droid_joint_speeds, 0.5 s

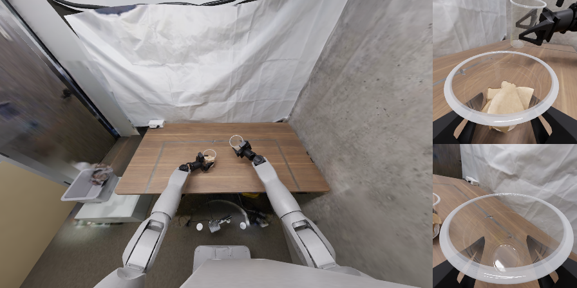R joints -16 -11 16 67 10 9 22, 749 -98 146, 82 55 -17, 57 -73 38, 76. L joints 16 15 -16 -56 10 -12 47, 675 108 59, 56 -80 -21, -82 -57 0, 76. Torso joints -80. Base. Camera 158 61 831, 66 0 -75, 0 -100 1

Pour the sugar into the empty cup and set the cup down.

[0.02, 0.06, -0.26, -0.31, -0.48, -0.12, 0.33, 0.18, 0.00, 0.00, 0.00, 0.00, 0.00, 0.00, 0.00, 0.18, 0.000, 0.000, 0.000, 0.000]
